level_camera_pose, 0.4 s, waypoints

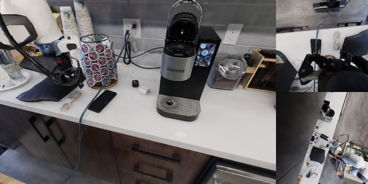R -283 335 494, 3 98 18, -93 -4 37, 88. Camera 472, 0 60 80, 100 0 0
R429584373503598518407496537088

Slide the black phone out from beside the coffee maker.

R446603368510597522409500542089
